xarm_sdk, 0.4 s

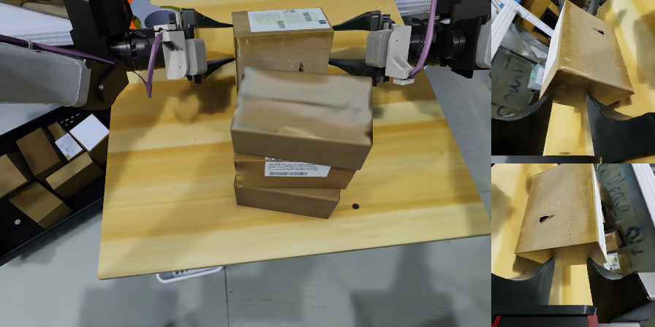R 479 -135 101, 14 97 -18, 61 6 79, 46. L 470 29 118, 22 -97 -12, -68 -6 -73, 47. Camera 53 -16 528, 44 3 -90, 2 -100 -3
right.set_servo_cartesian([479.4, -135.2, 101.0, 103.2, -36.1, 163.8])
right.set_gripper_position(451)
left.set_servo_cartesian([470.4, 28.8, 117.9, -99.6, -42.3, -160.7])
left.set_gripper_position(456)

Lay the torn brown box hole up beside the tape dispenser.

right.set_servo_cartesian([469.1, -92.8, 122.4, 109.1, -52.8, 164.0])
left.set_servo_cartesian([462.2, 40.8, 143.9, -105.8, -59.9, -158.2])
left.set_gripper_position(454)
